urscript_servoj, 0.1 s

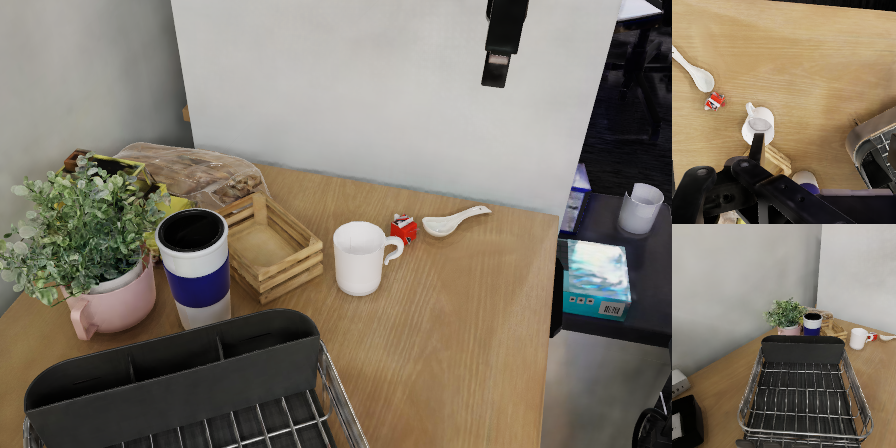R joints -3 -11 -13 -116 -2 107 -19, 483 -150 406, 2 1 -100, -3 100 0, 88. Camera 477 502 736, 19 -74 -64, -97 -25 0
servoj([-0.0536, -0.1957, -0.2351, -2.0327, -0.0389, 1.8631, -0.3288])
rq_move(0)

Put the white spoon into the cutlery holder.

servoj([-0.0649, 0.0320, -0.2739, -1.9629, -0.1131, 1.9400, -0.5083])
rq_move(3)
